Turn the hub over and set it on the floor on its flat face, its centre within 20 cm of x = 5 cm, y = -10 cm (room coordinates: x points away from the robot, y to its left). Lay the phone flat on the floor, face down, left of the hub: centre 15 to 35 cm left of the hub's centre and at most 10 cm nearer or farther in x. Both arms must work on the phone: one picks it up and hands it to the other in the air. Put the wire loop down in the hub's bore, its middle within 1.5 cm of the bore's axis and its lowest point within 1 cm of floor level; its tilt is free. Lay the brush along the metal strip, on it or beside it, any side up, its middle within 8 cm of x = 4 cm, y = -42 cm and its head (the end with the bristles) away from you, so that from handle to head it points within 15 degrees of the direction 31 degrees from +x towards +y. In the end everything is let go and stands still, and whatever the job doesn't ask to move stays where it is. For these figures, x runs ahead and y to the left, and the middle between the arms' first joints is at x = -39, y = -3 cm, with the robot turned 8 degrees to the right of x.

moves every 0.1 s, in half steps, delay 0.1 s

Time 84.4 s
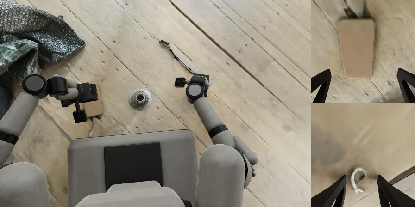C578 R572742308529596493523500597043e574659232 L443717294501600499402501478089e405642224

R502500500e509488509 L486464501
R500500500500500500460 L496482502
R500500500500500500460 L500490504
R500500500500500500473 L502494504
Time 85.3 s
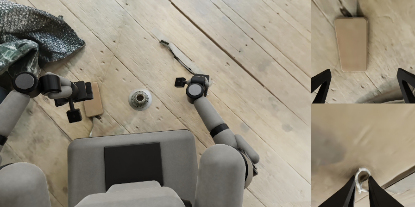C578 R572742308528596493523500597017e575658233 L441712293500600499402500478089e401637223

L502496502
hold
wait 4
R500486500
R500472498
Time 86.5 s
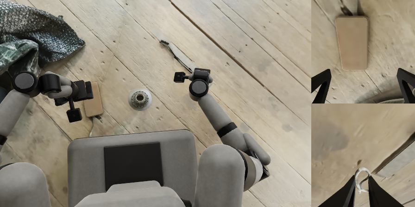C578 R567728311519598496520500598017e582653231 L441711294500600499402500478089e401637223

R450486470496490544490
R446496473498490546490
R440500475500490546490
R438504473500490546490
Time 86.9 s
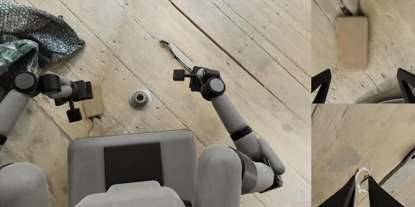C578 R556722309487599497513504599017e587650227 L441711294500600499402500478089e401637223

R438504475500490546490
R438502477500490548490e494514477
R438502479500490548490e491514483
R444502479498492546490
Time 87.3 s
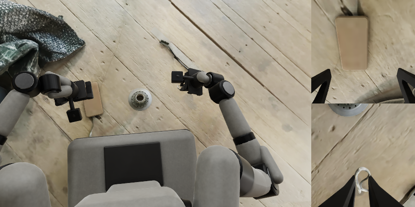C578 R543720307455589496502505600017e586653222 L441711294500600499402500478089e401637223

R441498481500492546490
R440498479500492546490
R442498479498490546490
R444498479498490546490
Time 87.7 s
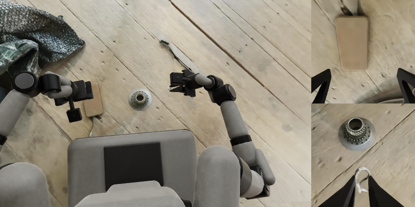C578 R531718305429571494494503600017e582657221 L441711294500600499402500478089e401637223

R451496486499492538490
R458492493502494530490e485508515
R470490498502494520490e497498518
R486490503503496512490
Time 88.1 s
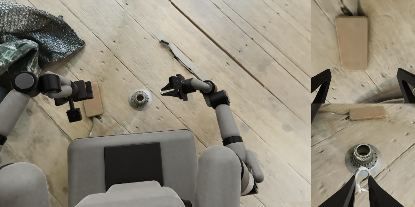C578 R522718301414550489488502599017e577660222 L441711294500600499402500478089e401637223

R496494506
R500496504
R500496502
hold
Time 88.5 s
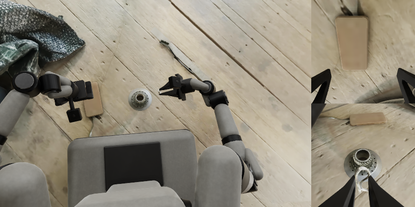C578 R521717302413547489488501599017e577660224 L441711294500600499402500478089e401637223

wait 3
R488498499
R474500498
R452500496
R434506493
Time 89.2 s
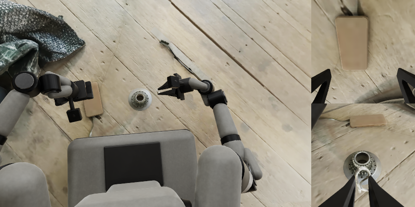C578 R518717302413547488487501599017e576661224 L441711294500600499402500478089e401637223

R429506490
R431510488
R439512489
R445514489
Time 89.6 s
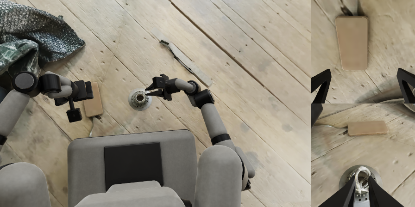C578 R505717301413547488487500599017e572663224 L441711294500600499402500478089e401637223

R468522493
R488528495
R502534496
R500528500
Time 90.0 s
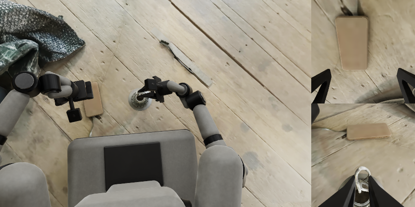C578 R499721299412546488487501599017e568665224 L441711294500600499402500478089e401637223

R500528504
R500528504
R502528504
R502524504
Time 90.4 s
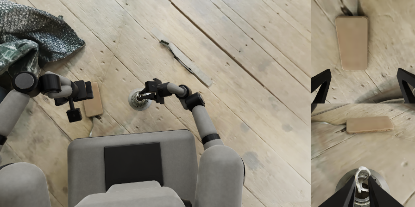C578 R500727299412547488487501599017e566666226 L441711294500600499402500478089e401637223

R501512506
R502504504
hold
hold
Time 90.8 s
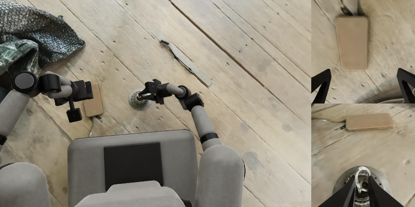C578 R499729299412546488487501599017e565666227 L441711294500600499402500478089e401637223

hold
R502502502502502498522
R502502502500502498522
R500502498500500500519
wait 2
